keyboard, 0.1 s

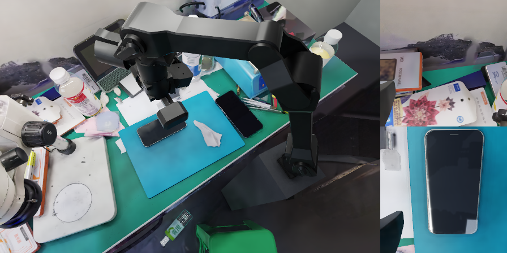R -76 473 271, -1 100 -1, 51 0 -86, 79. L -408 280 194, -37 56 74, 90 2 44, 86. Camera 595, 0 91 42, 100 0 0

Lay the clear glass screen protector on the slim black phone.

esc
